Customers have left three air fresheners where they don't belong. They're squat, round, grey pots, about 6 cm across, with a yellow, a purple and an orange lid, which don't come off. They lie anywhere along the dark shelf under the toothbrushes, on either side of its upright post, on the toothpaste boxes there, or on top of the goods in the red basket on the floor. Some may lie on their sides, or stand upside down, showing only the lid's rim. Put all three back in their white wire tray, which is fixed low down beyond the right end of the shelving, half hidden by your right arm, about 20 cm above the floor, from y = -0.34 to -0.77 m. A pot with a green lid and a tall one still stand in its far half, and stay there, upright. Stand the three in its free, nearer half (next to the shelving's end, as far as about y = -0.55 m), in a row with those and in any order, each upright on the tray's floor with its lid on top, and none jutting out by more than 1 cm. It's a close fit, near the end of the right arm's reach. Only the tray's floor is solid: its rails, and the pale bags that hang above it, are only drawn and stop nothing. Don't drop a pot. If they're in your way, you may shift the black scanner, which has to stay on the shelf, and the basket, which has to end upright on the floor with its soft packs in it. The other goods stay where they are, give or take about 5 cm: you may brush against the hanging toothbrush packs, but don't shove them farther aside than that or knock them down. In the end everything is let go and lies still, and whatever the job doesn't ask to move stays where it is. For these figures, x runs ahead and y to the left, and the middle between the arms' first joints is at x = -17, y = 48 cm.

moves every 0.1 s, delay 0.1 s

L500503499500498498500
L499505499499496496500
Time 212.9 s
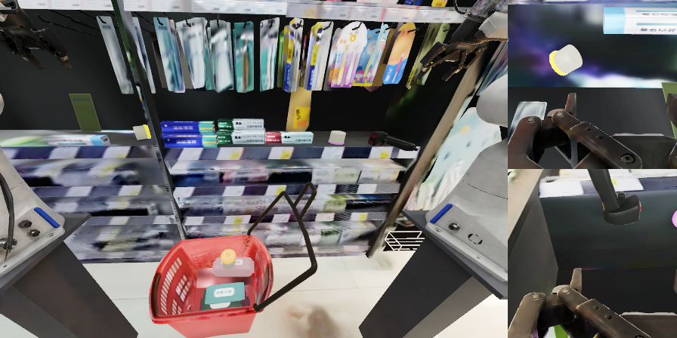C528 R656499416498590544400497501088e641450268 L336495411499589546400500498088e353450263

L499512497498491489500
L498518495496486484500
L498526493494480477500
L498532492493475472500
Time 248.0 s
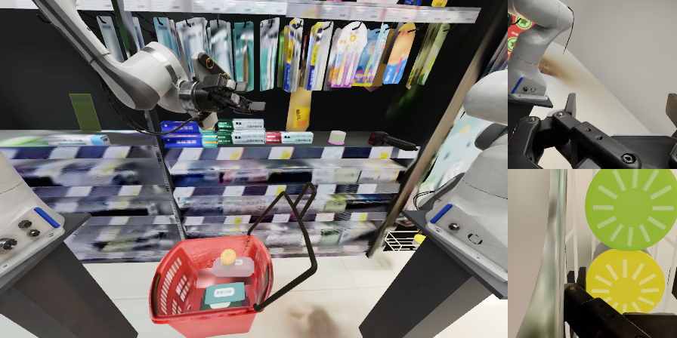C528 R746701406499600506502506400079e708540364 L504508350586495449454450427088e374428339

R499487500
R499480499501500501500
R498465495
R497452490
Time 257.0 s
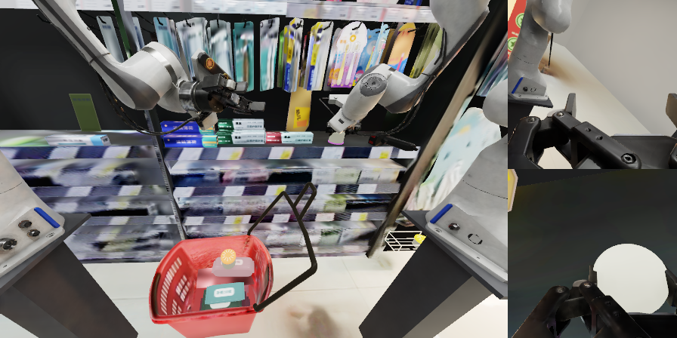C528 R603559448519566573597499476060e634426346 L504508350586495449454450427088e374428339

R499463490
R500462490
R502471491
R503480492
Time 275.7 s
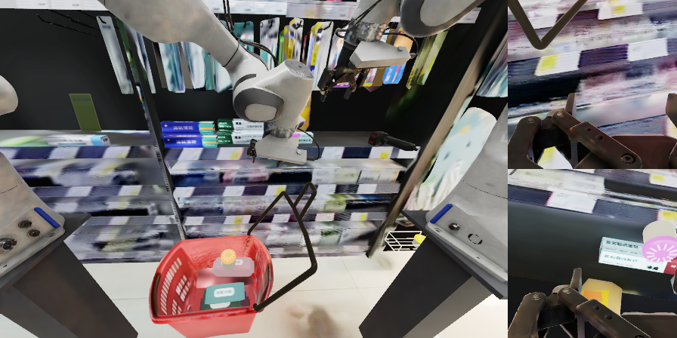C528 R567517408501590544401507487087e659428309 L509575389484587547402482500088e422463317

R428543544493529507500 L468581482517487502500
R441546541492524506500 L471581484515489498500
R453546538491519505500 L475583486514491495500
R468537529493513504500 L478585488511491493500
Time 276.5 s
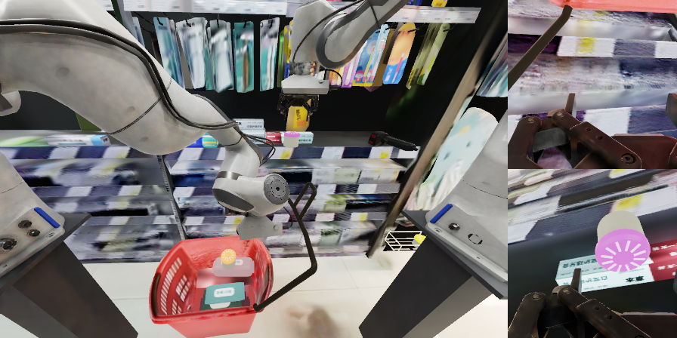C528 R543538424508595531403501523087e626426341 L487622376472575560405486473088e430489301

R499497501 L486598480497487487500
R500497500 L488600480495486487500
R500498500 L490602481492485488500
L493595486491485489500
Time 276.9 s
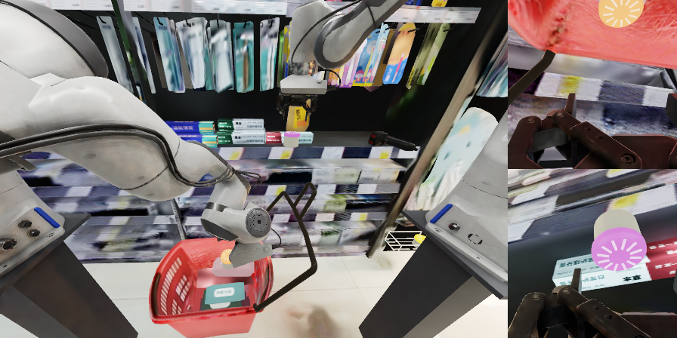C528 R542538425508595531403501523087e626426342 L478647370473579555407495462088e431503301

L495588490491486490500
L500570495493489492500
L503555496494491493500
R501499498 L507538496495494494500
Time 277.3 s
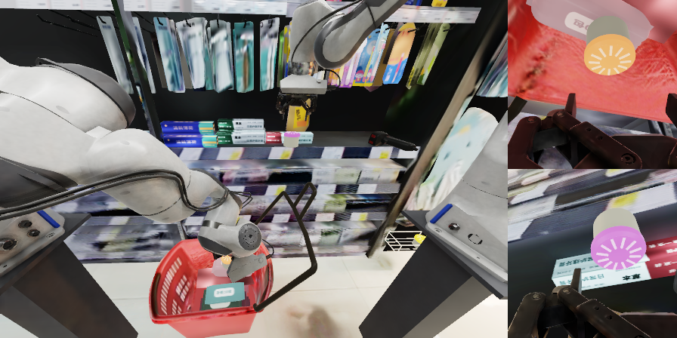C528 R542538425508595531403500524087e626426342 L473667367472584547412498452088e432516306

R501499498 L509526495496496495500e499520517
R501499498 L510519495497497496500
R502499498 L509516496497497497500
R502500499 L507515497498498497500
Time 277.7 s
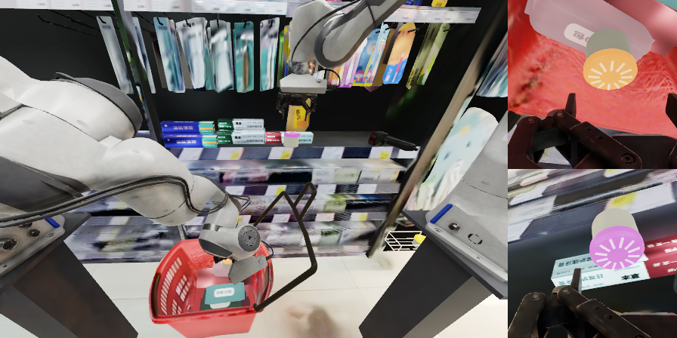C528 R542537425507595531403499524087e626426342 L474672367473585545413499450088e432520309

R502501499 L505514498498498498500
R502501499 L504513499
R502501499 L504510500
L503506500
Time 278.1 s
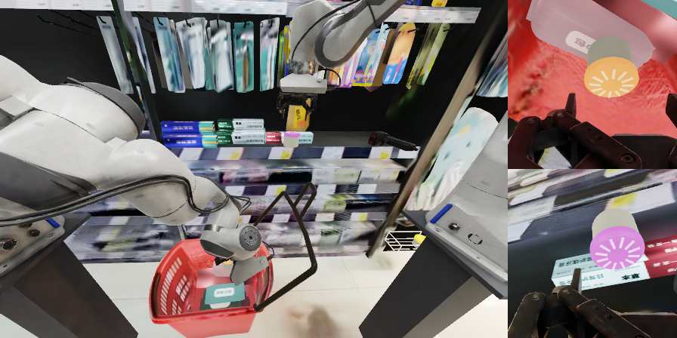C528 R542537425507595531403499524087e626426341 L474674366473586543414499448088e432521310

L503502500
hold
L501498499
L499498499
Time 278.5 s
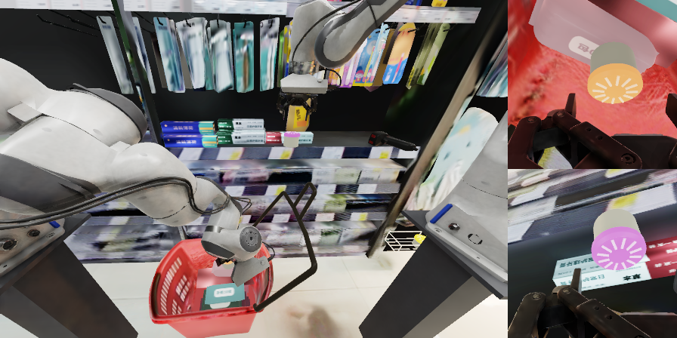C528 R542538425507595531403500524087e626426341 L475676366474587542414500448088e432523312

L498498500
L498498500
L498498500
L498498500
L498498500
L498498500
L498498500
L498498500
L498498500
L498498500
L498498500
L498498500
L499498500
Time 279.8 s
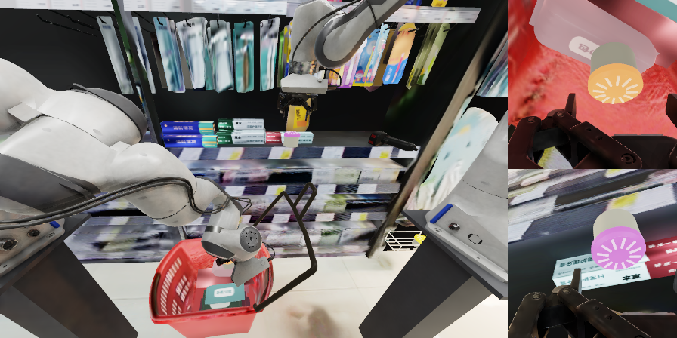C528 R542537425507595531403500524087e626426341 L475676366474587542414500448088e432523311

L499498500
L500497500
L500497500
L500497500
L500498501
hold
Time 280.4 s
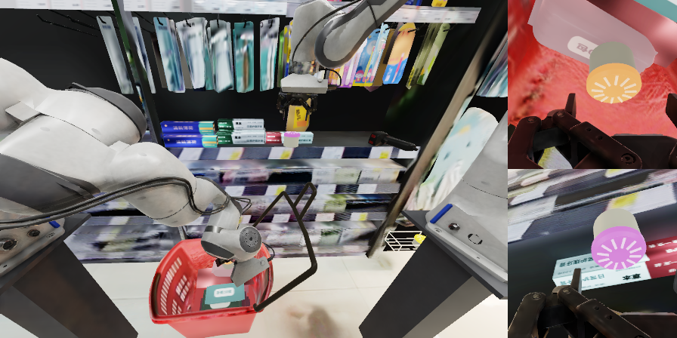C528 R542537425507595531403499524087e626426341 L475675366474587543414500449088e432523311

hold
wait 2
R499507499498500500500 L499506503
R499513499496500500500 L497512505
R499527502493500500500 L493525511
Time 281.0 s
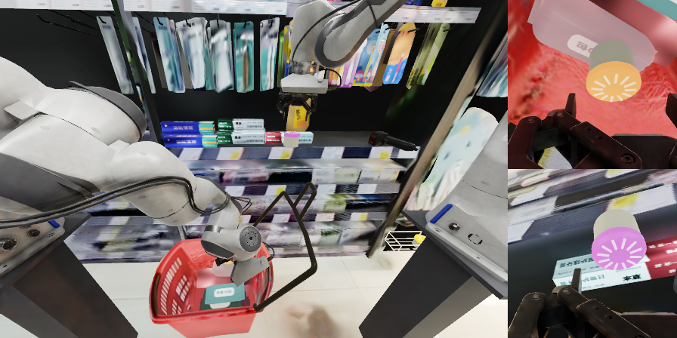C528 R542538424507595530403500524087e626426342 L475675366474587543414499448088e432523311

R498539507490500499500 L490538517499500499500
R498544511489500499500 L490546520
R497545514489500499500 L493550521498501498500
R495538515491500500500 L499548517497501497500e488543534
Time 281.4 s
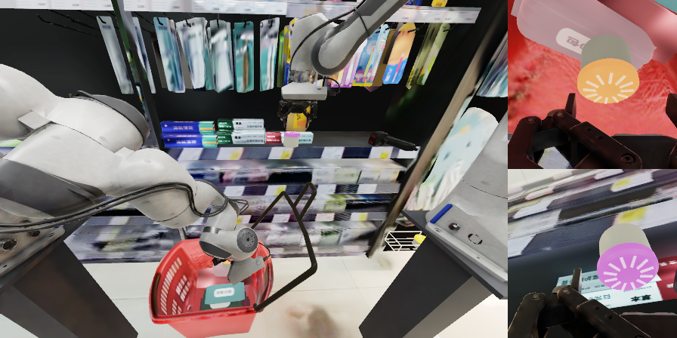C528 R544547424507597522403502524087e624428346 L470680370471586543415498447088e431527314

R493532515492500500500 L503544514497502496500e487540533
R493523512494500500500 L506537508497501496500
R493517510495500499500 L508530504497501495500
R492510508497500499500 L509524500497500495500
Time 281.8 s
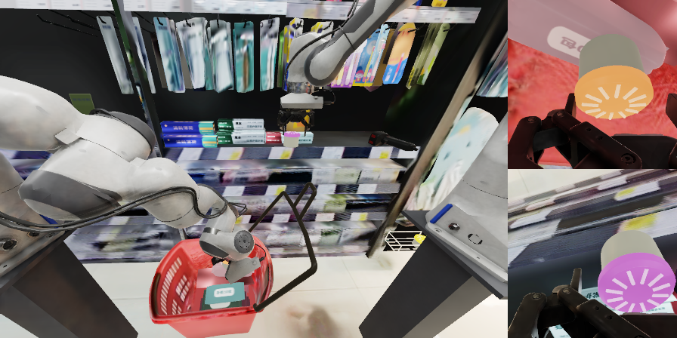C528 R545556427507599515403504523087e620430353 L467688375471586543414497448088e429534320

R493506506 L509519497497500496500
R494503505499500499460 L509516496497500496500
R495502504499500499460 L508515496498500496500
R495502503499500499460 L506515496498500497460
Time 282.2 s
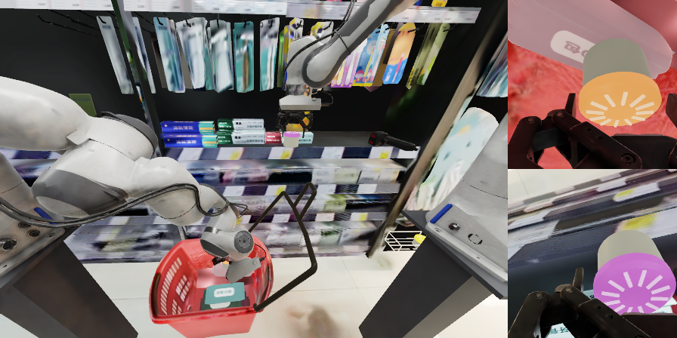C528 R544557428507599513403504523079e619431355 L468690376472586543414498449088e429536323

R496502503499500499460 L505515496498500497460
R497503502499500499460 L505514497498500497460
R498503501499500499460 L505510499498500497460e497507513
R499503500499500499460 L505506500499500498460e498503512
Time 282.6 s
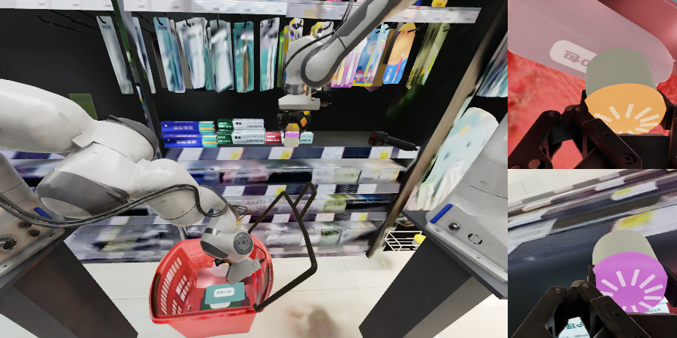C528 R543557429507599513403504523062e618432355 L468693375473587542414498448062e428537324

R500503499499500499460 L505502499499500499460
R500500496500500499490 L504501498499500499460
R500496493502500500490 L502500497500500500460
R501489486505500500490 L500495495
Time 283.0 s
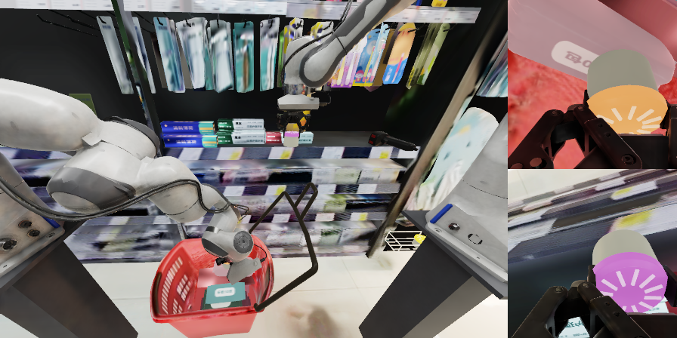C528 R543557429507599513403504523062e618432355 L469694376475588541414499449060e427538328

R501481479508500500490 L500490494
R502478478509501500490 L500477493e511472497
R505475479510502500490 L501465492e515458495
R508478485509502501490 L500461491
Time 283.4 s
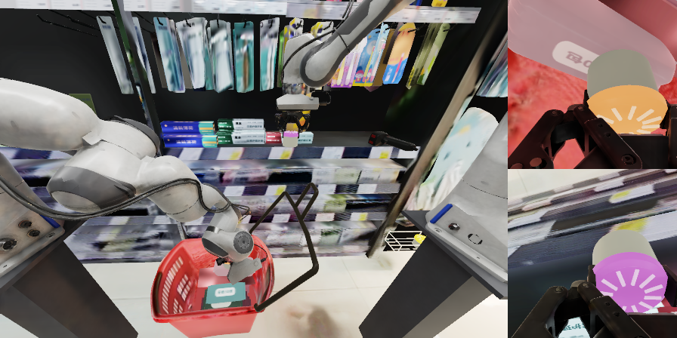C528 R541556426508598516403504522062e618431353 L470693376475588542414500449060e428537328

R509483491507502501490 L496460493
R510487495506502501490 L492466495
R508490497505502501490 L489474496
R507491497505502501490 L488480496
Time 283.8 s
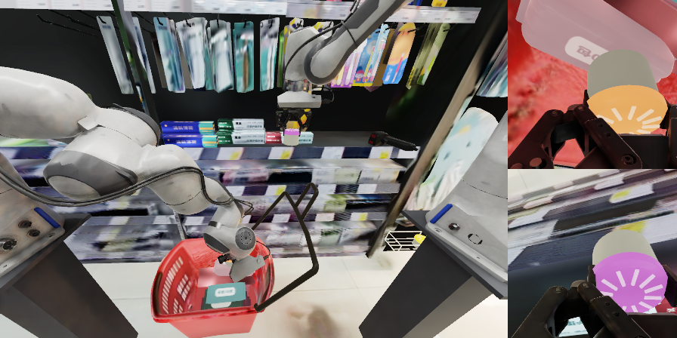C528 R541553424508598518403504522062e620430350 L473687374476588541414501449060e430531327

R507491497505502501490 L488484496
R505491497504501501490 L489485497
R504493497 L491485497
R501496498 L491485498
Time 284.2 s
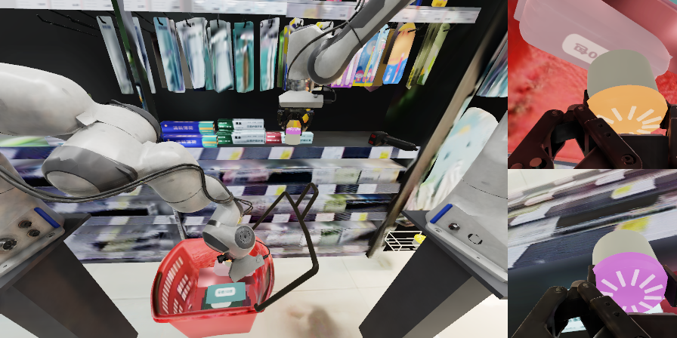C528 R543552423508597521403503524062e621429348 L473686374476588541414501449060e431529327

R500499499 L488488499
L485494501
R498502501 L483500503
R498502501 L486503504
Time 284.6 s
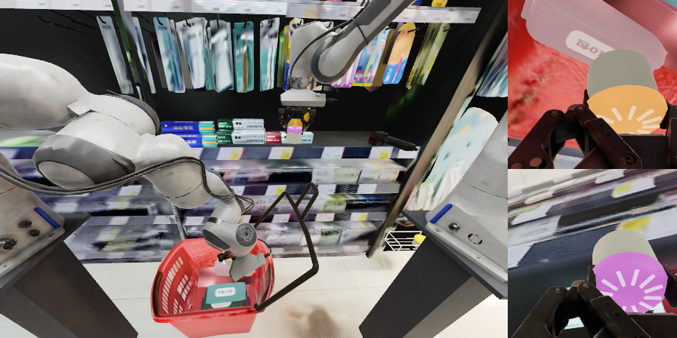C528 R544550422508597523403502524062e623428347 L473682373476588541414500449060e432525326

R498502502 L492504504
R498502502 L499503503
R498502502 L504502503
R498502502 L505502502
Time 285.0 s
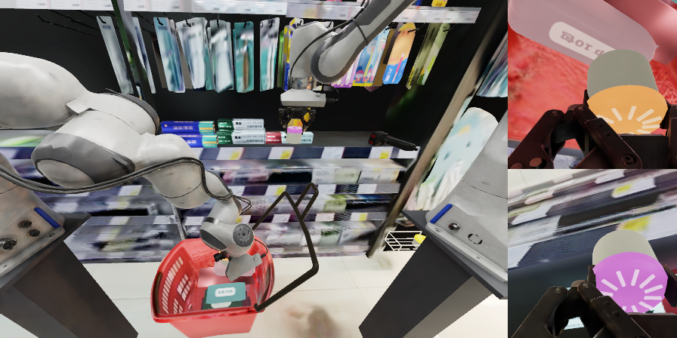C528 R544550422508597523403502524062e623428347 L469682373473587541414498448060e432524326

R498502502 L505502502
R498502502 L505502502
R498501502 L505502501
R498500502 L504503501
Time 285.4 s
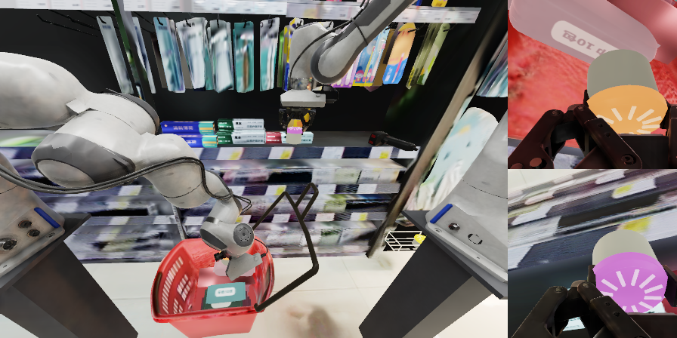C528 R544551422508597522403502524062e622428347 L469682373474587541414498448060e432524326

R498499502 L502503500
R499499502 L500503500
L499504501
L499503501
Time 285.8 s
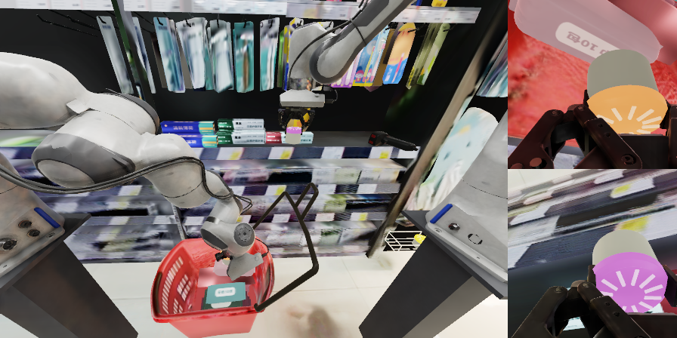C528 R543551423507597522403502524062e622428347 L470682373474587541414499449060e432524326

L499503501
hold
hold
hold
